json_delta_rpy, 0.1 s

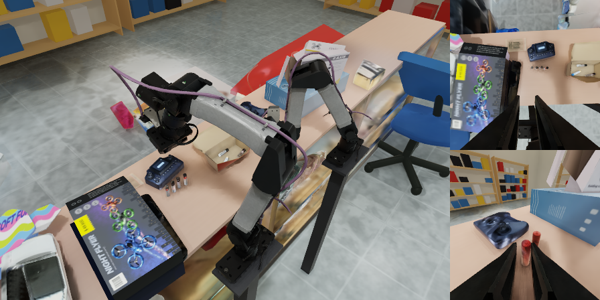R 344 -249 39, 72 -68 -13, -68 -73 2, 21. L 273 352 294, 44 -1 -90, -2 -100 0, 23. Camera -289 714 857, 51 -55 -66, -73 -68 0

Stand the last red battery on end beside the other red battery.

{"right": {"position": {"x": -4.6, "y": 3.9, "z": 2.2}, "rotation": {"roll": -0.2, "pitch": 0.2, "yaw": 0.1}, "grip": 0.23}, "left": {"grip": 0.25}}
